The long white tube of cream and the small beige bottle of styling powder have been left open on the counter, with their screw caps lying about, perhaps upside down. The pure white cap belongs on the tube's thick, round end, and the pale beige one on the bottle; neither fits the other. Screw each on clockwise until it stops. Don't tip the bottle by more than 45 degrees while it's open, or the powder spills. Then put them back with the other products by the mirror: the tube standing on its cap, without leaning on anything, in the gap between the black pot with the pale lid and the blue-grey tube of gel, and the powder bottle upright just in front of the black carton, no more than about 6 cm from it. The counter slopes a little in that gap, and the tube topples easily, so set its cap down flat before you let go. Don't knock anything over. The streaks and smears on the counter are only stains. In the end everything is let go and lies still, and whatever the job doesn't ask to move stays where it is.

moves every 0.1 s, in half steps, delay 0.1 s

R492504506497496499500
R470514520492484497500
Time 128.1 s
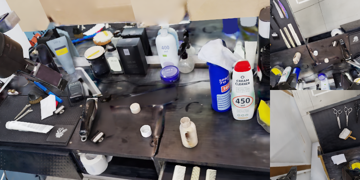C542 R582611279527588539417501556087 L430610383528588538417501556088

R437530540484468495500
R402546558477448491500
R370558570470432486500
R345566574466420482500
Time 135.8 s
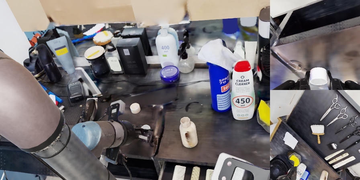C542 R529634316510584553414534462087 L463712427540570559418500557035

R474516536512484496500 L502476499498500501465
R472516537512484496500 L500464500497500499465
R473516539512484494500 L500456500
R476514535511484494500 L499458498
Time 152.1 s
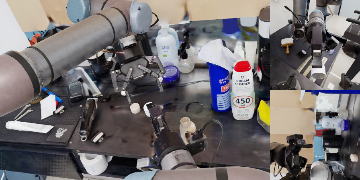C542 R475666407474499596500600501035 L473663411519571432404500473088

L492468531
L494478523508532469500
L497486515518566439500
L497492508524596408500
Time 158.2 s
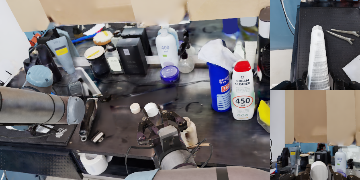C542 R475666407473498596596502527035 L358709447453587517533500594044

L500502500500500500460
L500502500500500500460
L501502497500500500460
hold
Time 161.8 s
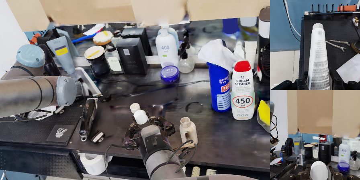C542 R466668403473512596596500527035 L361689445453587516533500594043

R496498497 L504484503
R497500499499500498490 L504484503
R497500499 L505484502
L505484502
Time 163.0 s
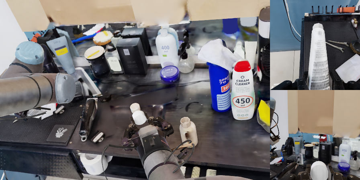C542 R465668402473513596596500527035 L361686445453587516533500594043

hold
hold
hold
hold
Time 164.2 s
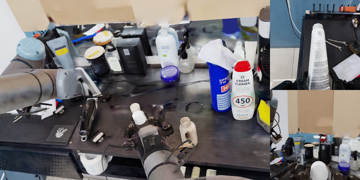C542 R465668402473513596596500527035 L365686446455588515528498596043

L576514526501458477490
L586514527500450475490
L597514526499444476490
L606512526498438474490
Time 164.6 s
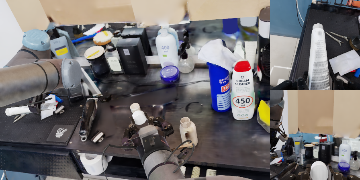C542 R465668402473513596596500527035 L373687449461592509511495599043

L612510525496432475490
L619508521494426476490
L624504517491420478490
L629500514487416480490
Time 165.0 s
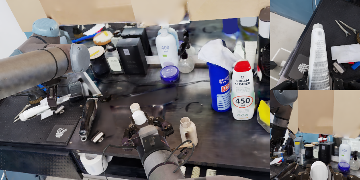C542 R465668402473513596596500527035 L386688452471596498483497598043

L633496509485412483490
L635490504481410485490
L636486501479408491490
L636482497477406494490
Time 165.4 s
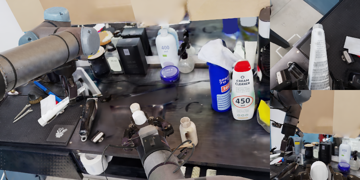C542 R465668402473513596596500527035 L402688454481597484450504586043

L634478493474406498490
L632474490471406501490
L629470487471408504490
L625468484468410508490
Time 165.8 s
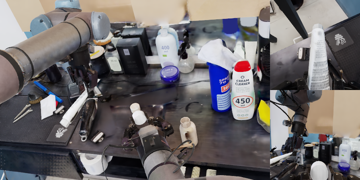C542 R465668402473513596596500527035 L418685453493595469421513560043

L622466484467414510490
L617464482466418513490
L610464481465422516490
L601464481466428518490
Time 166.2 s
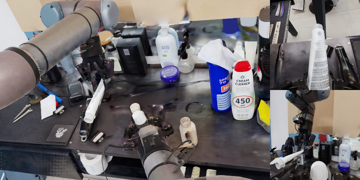C542 R465668402473513596596500527035 L433681452503590456405515526042

L595464482467432519490
L586466482469440518490
L576468485471446518490
L565472486474454516490
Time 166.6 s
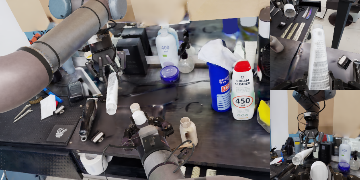C542 R465668402473513596596500527035 L444676450511584447401510496042

L554478487478460514490
L543482491481468512490
L532488492487478509490
L521494496489486506490
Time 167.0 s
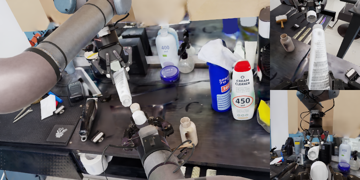C542 R465668402473513596596500527035 L451673448515579441403503478042

L512498496495492503490
L506500499
L504502498
hold
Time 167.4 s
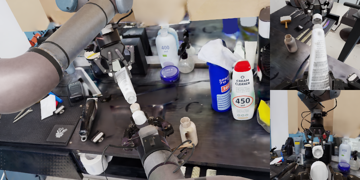C542 R465668402473513596596500527035 L453672448517578440404500473042

hold
hold
hold
hold
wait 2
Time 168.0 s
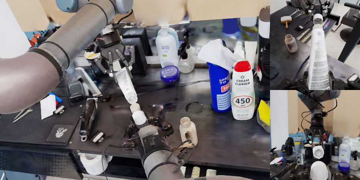C542 R465668402473513596596500527035 L453672448517578440404500473042

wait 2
R498496510497500499490
R495490521
R494486532
R491478539497500499490
R491476539
R491476539497500499490
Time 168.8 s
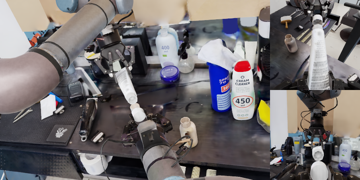C542 R465667406473515595596500527035 L453672448517578440404500473042

R492478536
R493480533497500499490
R493482526
R494488523
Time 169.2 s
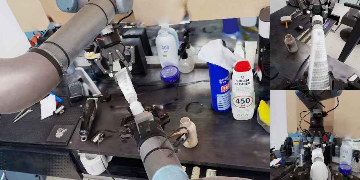C542 R464665410474516595596500527035 L453672448517578440404500473042

R493492522
R493496522
R493500522
R494504519
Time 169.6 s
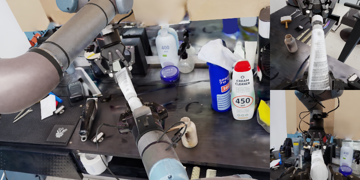C542 R463664413474516595596500527035 L453672448517578440404500473042

R495504516
R495504516
R496504513
R496504513
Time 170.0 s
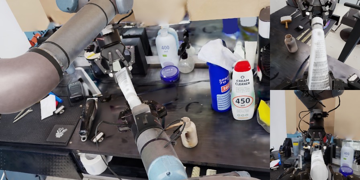C542 R463664415474516595596500527035 L453672448517578440404500473042

R498504513
R498502510
R498502510
R497502508
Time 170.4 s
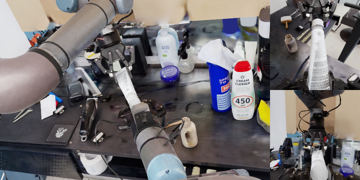C542 R462664416473516595596500527035 L453672448517578440404500473042

R497502508
R497502508
R497502508
R497502508
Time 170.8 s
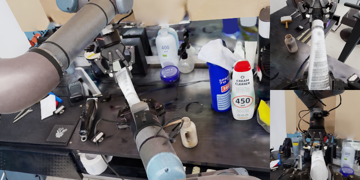C542 R462665417473516595596500527035 L453672448517578440404500473042

R497502508
R497502508
R497502508
R498502510
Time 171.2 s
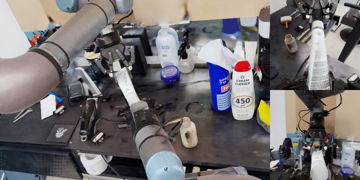C542 R462665418473516595596500527035 L453672448517578440404500473042

R498502510
R499502507
R498502505
R500502504
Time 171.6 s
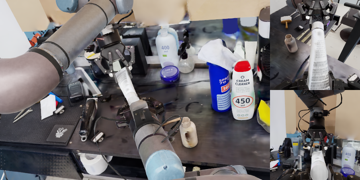C542 R461665419473516595596500527035 L453672448517578440404500473042

R501502502496502513490
R501502502492504527490
R501502502491504525490
R500502500492504520490
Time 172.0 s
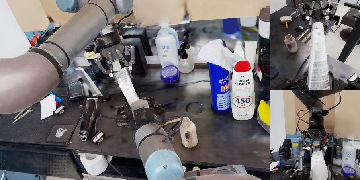C542 R461665419473516595596504526035 L453672448517578440404500473042

R500500500495502512490
R500498500498502505490
hold
R500496500495504525490
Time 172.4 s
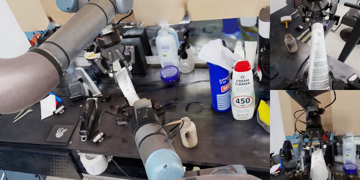C542 R461665419473517595596511525035 L453672448517578440404500473042

R500496500488508547490
R500496500487508545490
R500498500492506536490
R500498500498502513490
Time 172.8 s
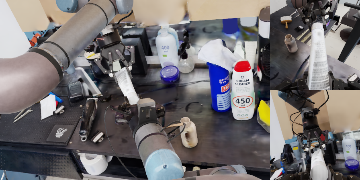C542 R461665419474517595594525522035 L453672448517578440404500473042

R500498500502498495490
R500498500503498489490
R498498501503498489490
R499498503503498492490
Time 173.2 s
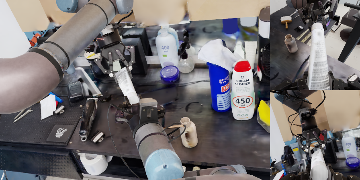C542 R461665419474517595594528521035 L453672448517578439404500473042

R497500504
R497500504
hold
R499500503498502510490
